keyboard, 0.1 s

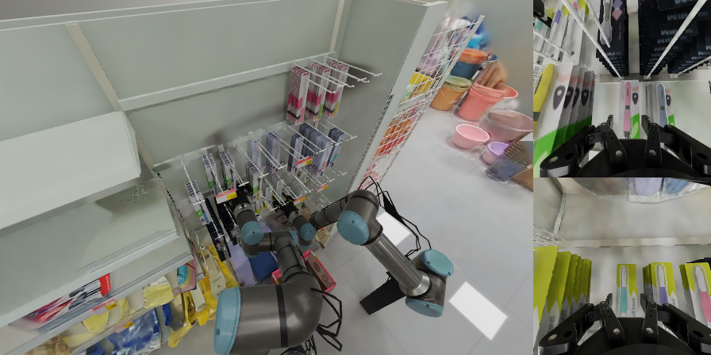R 72 1014 767, -45 17 88, -89 0 -46, 60. L -155 748 635, -35 17 92, -93 1 -36, 61. Camera 1690, 0 74 67, 100 0 0

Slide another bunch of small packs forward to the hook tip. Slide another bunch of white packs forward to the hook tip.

R> w1 x40 L> w1 x40
